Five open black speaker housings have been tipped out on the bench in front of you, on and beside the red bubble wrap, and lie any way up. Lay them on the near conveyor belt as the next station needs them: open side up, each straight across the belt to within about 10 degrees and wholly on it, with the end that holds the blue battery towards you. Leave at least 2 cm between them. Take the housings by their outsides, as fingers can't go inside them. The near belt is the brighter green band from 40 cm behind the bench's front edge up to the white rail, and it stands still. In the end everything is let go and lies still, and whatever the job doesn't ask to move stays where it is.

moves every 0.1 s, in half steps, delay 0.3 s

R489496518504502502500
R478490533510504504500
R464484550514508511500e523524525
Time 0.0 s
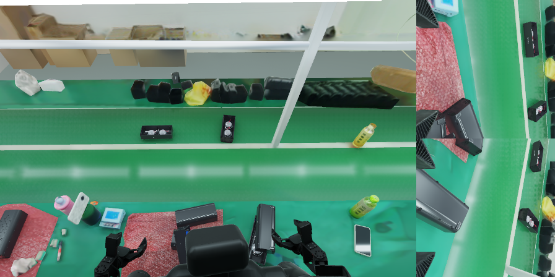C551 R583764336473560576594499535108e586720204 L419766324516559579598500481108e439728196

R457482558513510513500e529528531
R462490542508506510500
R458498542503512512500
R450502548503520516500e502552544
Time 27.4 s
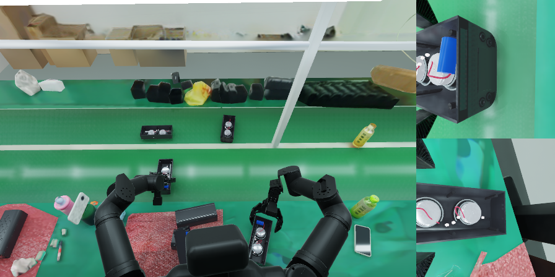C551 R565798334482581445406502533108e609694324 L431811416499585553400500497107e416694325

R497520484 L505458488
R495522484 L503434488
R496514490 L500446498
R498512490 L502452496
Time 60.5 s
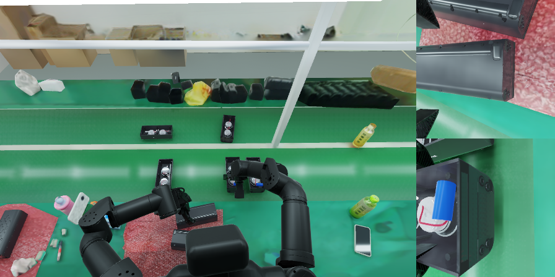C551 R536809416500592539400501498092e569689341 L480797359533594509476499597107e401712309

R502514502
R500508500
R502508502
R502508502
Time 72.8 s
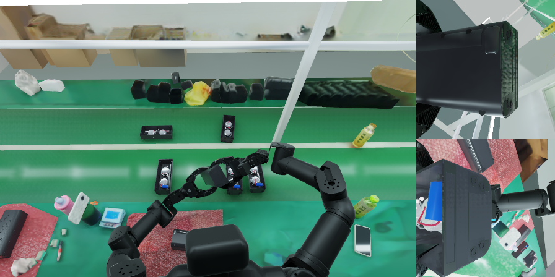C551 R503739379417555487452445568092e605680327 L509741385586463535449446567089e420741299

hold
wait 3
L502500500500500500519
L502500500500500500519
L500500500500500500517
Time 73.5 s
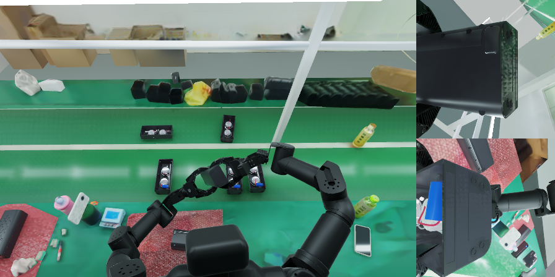C551 R503739379417555487452445568093e605680327 L509741385586463535449446567089e420741299

R500496502 L498504502500500500508
R500496502 L498504502
L500504502
hold
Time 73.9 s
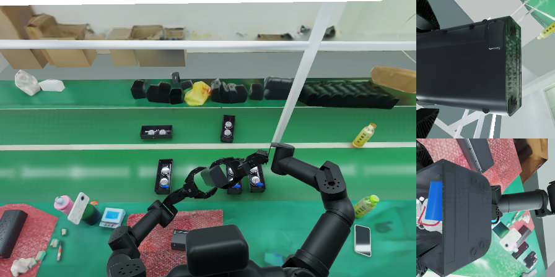C551 R503740379418555486452445569093e605680327 L510740384586463535449446567107e420741299

hold
L488506495
L476510489
L465520486
L463522486
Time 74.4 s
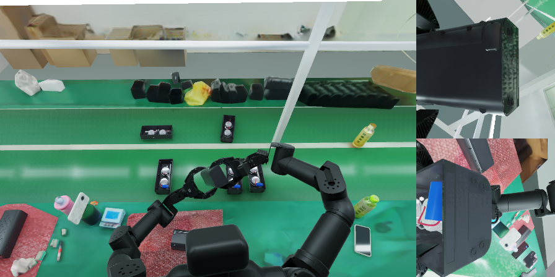C551 R503740379417555487452445568093e605680327 L509741385586463535449446567108e421742299

L467520486
L478516489
L482514491
L484512491
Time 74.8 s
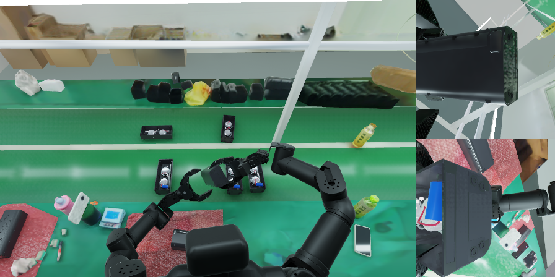C551 R503740379417555487452445568093e605680327 L503743382586462535449446567108e419742298

L484512493
L488510493
L490510496
L490510494
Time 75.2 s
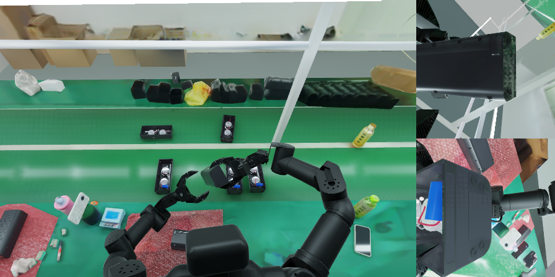C551 R503740379417555487452445568093e605680327 L499744381586462535449446567108e417742296

L490510494
L490508494
L492508496
L496506498
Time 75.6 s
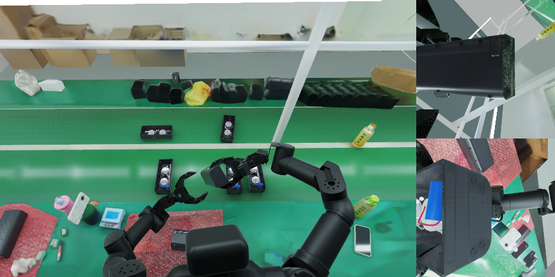C551 R503739379417555487452445568093e605680327 L497745380586462535449446567108e417742296

L498506498
L498504498
L500504498
L500504498
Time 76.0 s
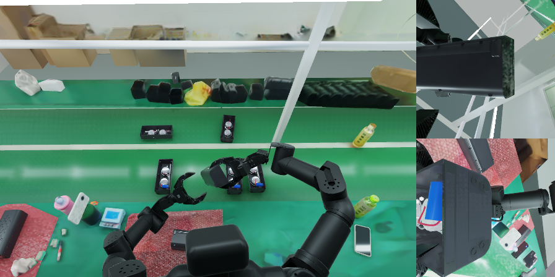C551 R503739379417555487452445568093e605680327 L496746380586463535449446567108e417742296

L500504498
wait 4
R516504507506500496490 L496508490496500506500
R534506512510500492490 L493516482491502512500
R553510520517500487490 L485526471487504517500
R565514525521498483490 L488530465485506521500
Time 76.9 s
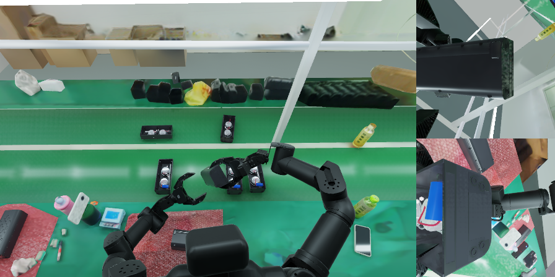C551 R503740379418555487452444568093e606680327 L496747379586464535450446568108e415741295

R545508518515498489490 L491520474489504514500
R545510518515498489490 L491516474491504514500
R559516519519496483490 L489526467487506519500
R561514525519500485490 L485526467487506519500
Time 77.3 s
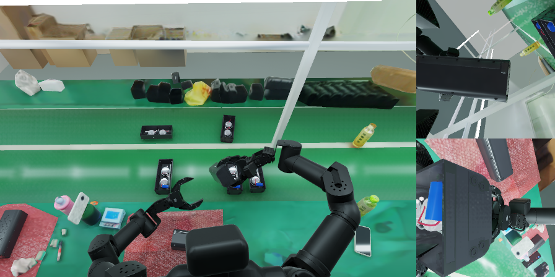C551 R513741383423563493446441561093e609678325 L494752374591478536458446573108e404737289

R559514525519498485490 L489522467487504517500
R563518523519496483490 L489526467485504519500
R561516525519498483490 L487524469487506519500
R559518525519498483490 L487522469487506517500
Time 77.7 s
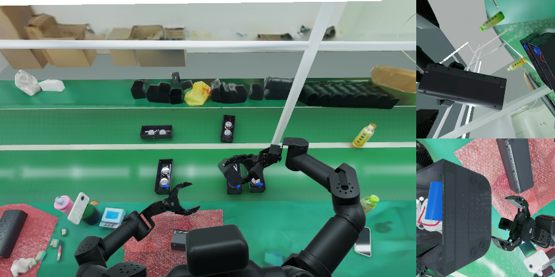C551 R524744387430571500439440552093e611676322 L491758368594493534467449579108e396731285

R563522523519496483490 L487526467485504519500
R559522523517496485490 L487526469487504519500
R559526525517498485490 L489522469487504517500
R561528525517496481490 L487524469487504519500
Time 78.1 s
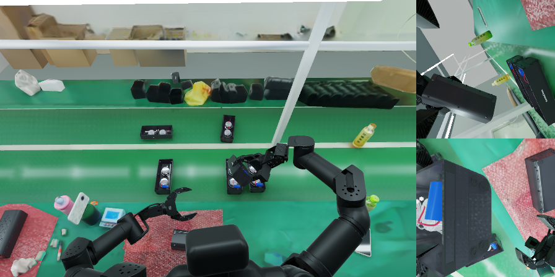C551 R536748391439579508430442541093e614675320 L489765362595510531477454586108e389724280

R561528523517496483490 L487524467487504519500
R559528523517496483490 L487522469487504519500
R561534523517498481490 L489524469485504519500
R561534525517496483490 L489522469487504517500
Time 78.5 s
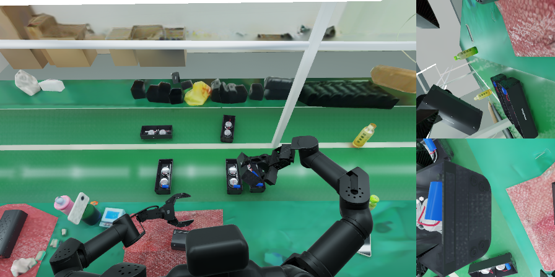C551 R549753396449584517422447532093e615675318 L486771355593526526486460590108e384718277

R557538523515496483490 L489522469487504517500
R559542523515496481490 L487524469487504519500
R559544521515496481490 L487522471487504517500
R538530510509498488490 L493512482492504510500
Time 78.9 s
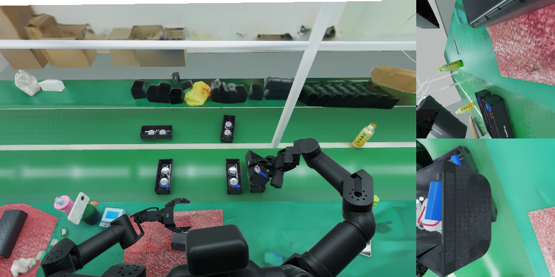C551 R561760400459588526414454523093e617676316 L483777348589541520493468595108e381713275

R536532510509498488490 L493514482491502512500
R547540518513496485490 L489522475489502518500
R557550519513496483490 L489522471487504517500
R538534510507498488490 L495512482491502512500e500502494
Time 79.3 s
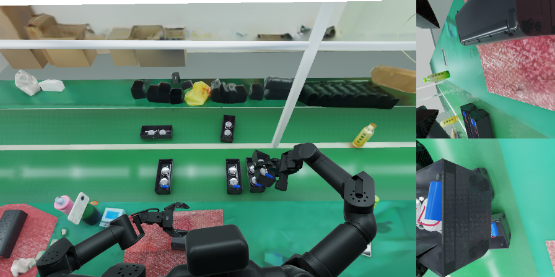C551 R571767404468589533409462517093e618677315 L481782343584552514499476597108e380711274

R536536510507498486490 L493512484493502512500e500504496
R549542518513496483490 L489520475489504516500
R555552517513494481490 L489524469487504517500
R534536508507496488490 L495512484493502512500
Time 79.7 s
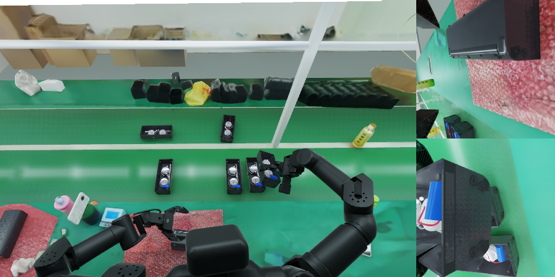C551 R580774407476589539405470512093e619679315 L479786338578562508503484599108e380710273

R534536510507498488490 L497512484494502510500
R545544520511496482490 L493516480491502512500
R557554519511496480490 L493518476489504514500
R536538510507498488490 L497510486494502510500
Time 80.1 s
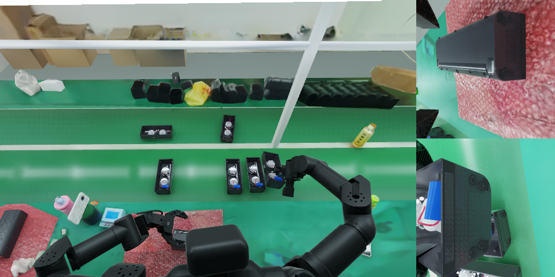C551 R588781410484588545403479507093e619681315 L476791333571571502506492599108e380710274

R534540510507498488490 L500506490496502508500
R539548518509496484490 L497510488494502508500
R549560514509496480490 L497512486494502508500
R532542507507496488490 L498506492498502506500
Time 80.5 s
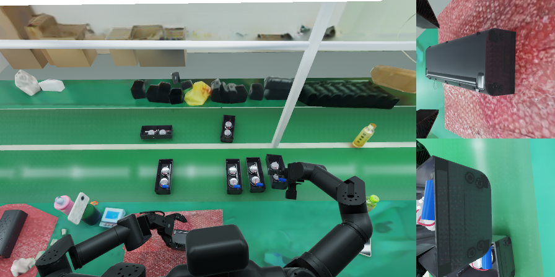C551 R597789413492586550401488504093e618684316 L475795329565576496507499600108e380710275

R520544503504498492490
R520546509504498492490 L502498502
R518548505502498490490
R516536503502498492490
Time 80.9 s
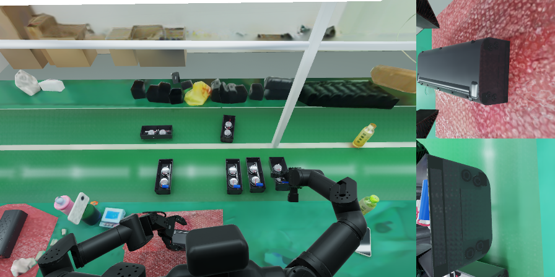C551 R604798416498584554400497501093e616689318 L474797327561579493508502600108e381711276

R508528502
R504526502
R502526500
R500522500
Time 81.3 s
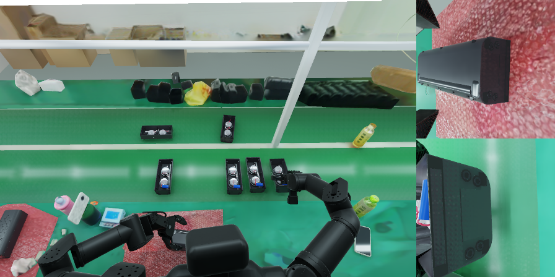C551 R606806417501583556400501501093e613693320 L474796327561579493509502600108e381711276

R500518500
R498514500
R498510500
R498510500
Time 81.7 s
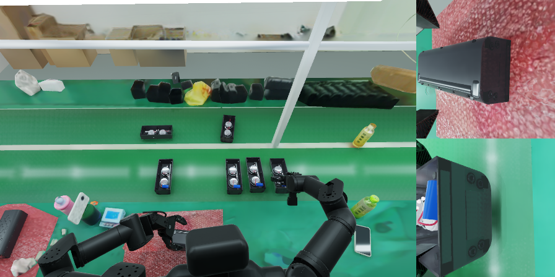C551 R607810417501583556400501501092e612696321 L474796327561579493509502600108e381711276

R498510502
R498512502
R498510502
R498506500
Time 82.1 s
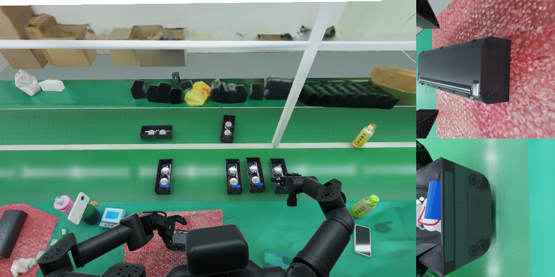C551 R607811417501583556400501501092e611697322 L474796327561579493509502600108e381711276

hold
hold
hold
hold
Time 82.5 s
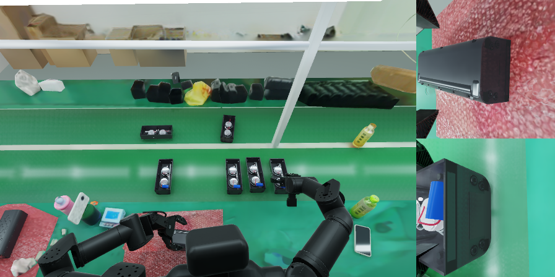C551 R607813417501583556400501501092e611698322 L474796327561579493509502600108e381711276

hold
hold
R498502502500500500516 L506508498
R498502502500500500516 L512516497502502500500
R498502500500498500515 L516522495
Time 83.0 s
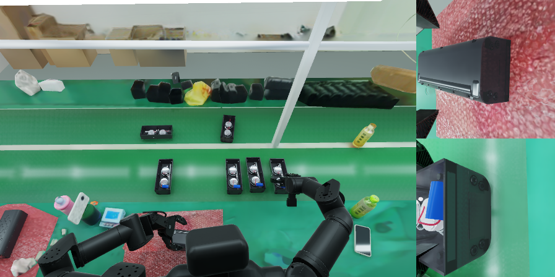C551 R607813417501583556400501501092e611698322 L474796327561579493509502600108e381711276

R500504498500498498508 L516524493502502502500
R504504496 L516522495
R500504496 L516522495
L516522495
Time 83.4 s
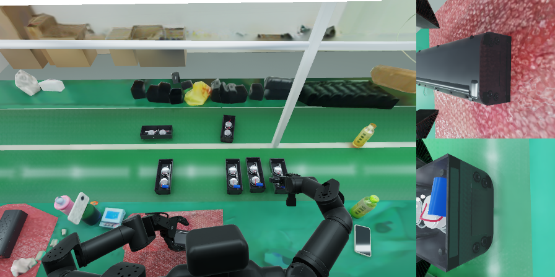C551 R607812418501582557400501500107e610698322 L476799327560579494510500599108e382713277

L514524495
R500482498 L516524495
R500464496 L514524495
R502440496 L516522495
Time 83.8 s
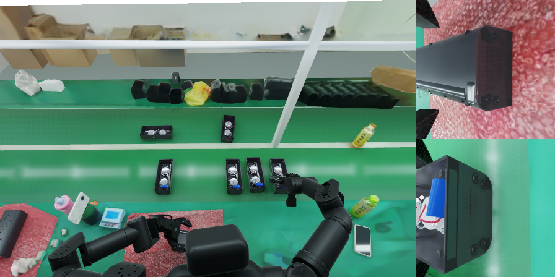C551 R607813417501582557400502500108e611697322 L480803327560580494511500599108e384716279

R500428490 L514522497
R500448496 L510514496
R500450496 L506512496
R499444486 L508514496e503498512
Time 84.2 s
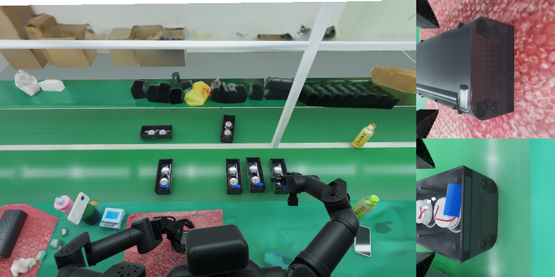C551 R607806415502583556400502500108e614693319 L483808326560580494511500599108e386719281

R500456496 L506510496500500500460e502496510
R498480504 L500502500500500500460
L500500502500500500460
L500500500500500500460
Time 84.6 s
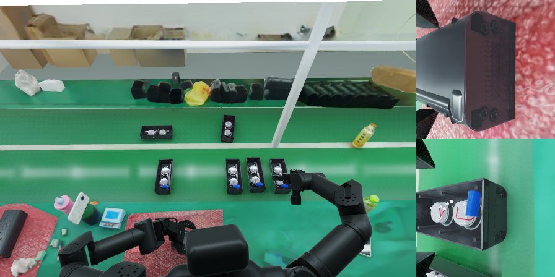C551 R607796413502583556400502500108e619687315 L485810325560580493510500599105e387721282

L500500500500500500460
L500500500500500500460
L498484500
L500466500
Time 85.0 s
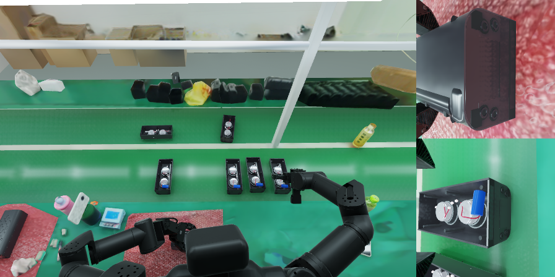C551 R606794413501583556400502500108e620686314 L485810326560580494511500599089e387720283

L502444502
L506434506
L504440506
L504464506
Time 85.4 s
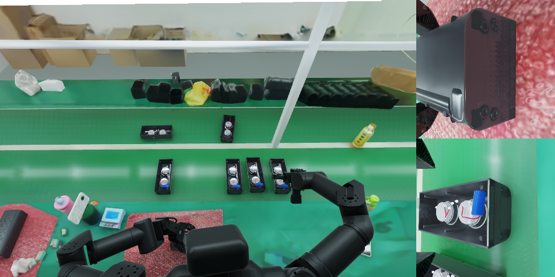C551 R607794413501583556400502500108e620686314 L484807325559580493510501599089e386719282

L502470506
L502468504
L504466506
L502472504
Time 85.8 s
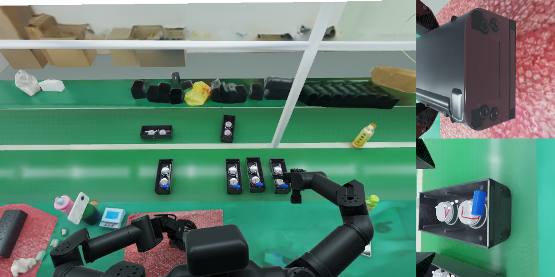C551 R607794413501582556400502500108e620686314 L484798325560580493510501599089e384715282

L502478504
L502480504
L502482504
L502484504
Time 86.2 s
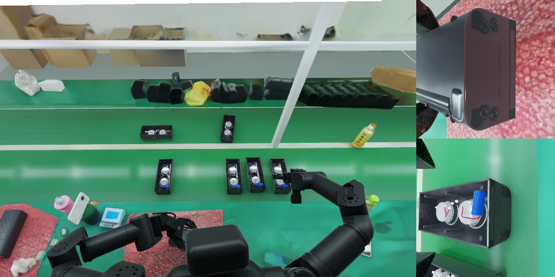C551 R607794413501582556400502500108e620686314 L484794325560580493510501599089e384713282

L502484502
L504482502
L502486504
L502490504
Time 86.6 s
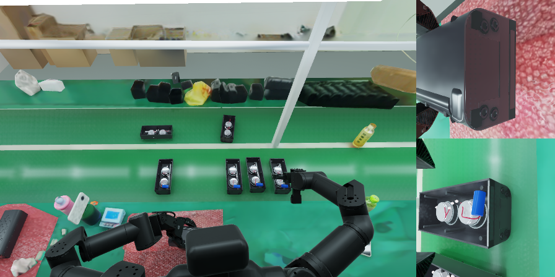C551 R607794413501582556400502500108e620686314 L484791325560580493510501599089e383712282

L502492502
L504494502
L502494504
L502494504
